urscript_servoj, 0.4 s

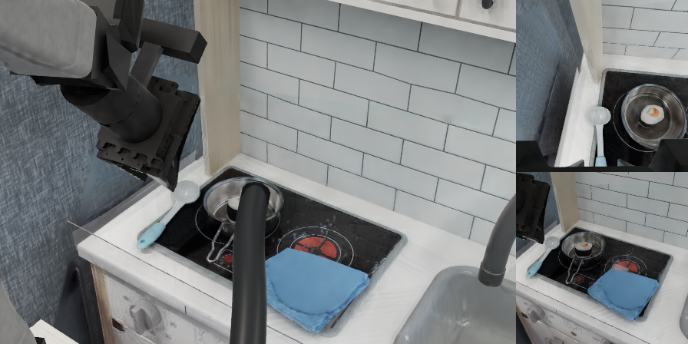R joints 26 88 51 -13 11 16, 333 145 78, 64 12 -76, 13 -99 -4, 37. Camera -105 -299 513, 68 46 -57, 56 -83 0
servoj([0.4622, 1.5294, 0.8840, -0.2332, 0.1840, 0.2790])
rq_move(127)

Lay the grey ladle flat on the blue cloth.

servoj([0.4696, 1.5283, 0.8454, -0.2111, 0.1540, 0.2526])
